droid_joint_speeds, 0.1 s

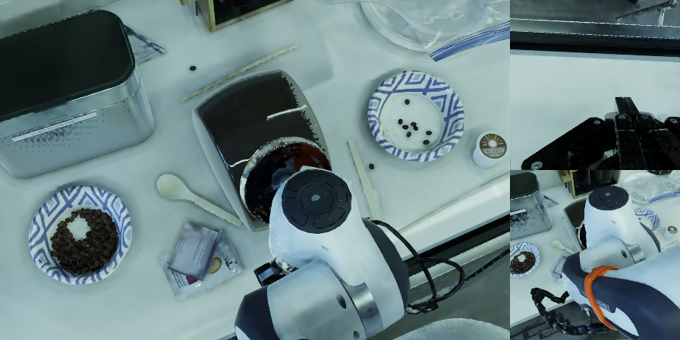R joints 14 -13 20 -159 6 147 2, 322 203 74, 0 -1 -100, -43 90 -1, 4. Camera 105 267 1118, 33 0 -94, -1 -100 0

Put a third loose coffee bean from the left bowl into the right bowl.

[-0.20, 0.03, -0.21, 0.03, -0.09, -0.01, -0.32, 1.00]
